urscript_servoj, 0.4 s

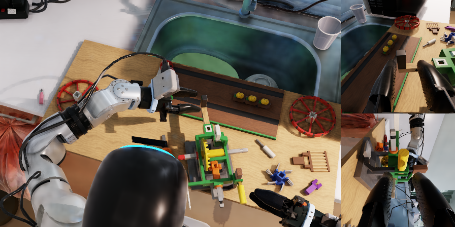R joints 14 -73 7 10 -92 -62 -83, 151 -191 104, 30 96 0, -2 1 100, 27. L joints -60 47 -52 5 -56 19 -33, 340 -31 126, 26 -91 -32, -96 -26 -5, 28. Camera -90 -50 860, 47 8 -88, 16 -99 0
servoj([0.2525, -1.2697, 0.1291, 0.1717, -1.5995, -1.0869, -1.4527]) # right
rq_move(165) # right
servoj([-1.0388, 0.8197, -0.8991, 0.0883, -0.9722, 0.3395, -0.5707]) # left
rq_move(163) # left

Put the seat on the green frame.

servoj([-1.2030, 0.8823, -1.0237, 0.1499, -0.7293, 0.2487, -0.9318]) # left
rq_move(155) # left
